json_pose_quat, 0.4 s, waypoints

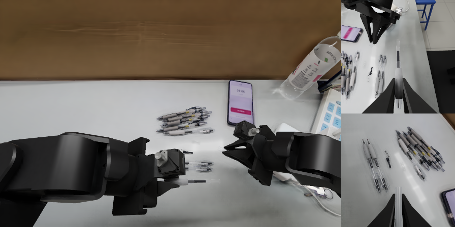R 513 -57 67, 35 56 -76, 89 -45 8, 10. L 441 82 140, -2 -75 -66, -100 3 -1, 11. Camera 384 106 485, 48 -7 -87, -5 -100 5
{"right": {"position": [0.513, -0.057, 0.067], "rotation": [0.151, -0.792, -0.502, -0.315], "gripper": 0.010}, "left": {"position": [0.441, 0.082, 0.140], "rotation": [0.296, 0.632, -0.655, 0.291], "gripper": 0.011}}

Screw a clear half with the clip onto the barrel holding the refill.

{"right": {"position": [0.485, -0.066, 0.092], "rotation": [0.020, -0.692, -0.551, -0.466], "gripper": 0.003}, "left": {"position": [0.440, 0.082, 0.140], "gripper": 0.005}}
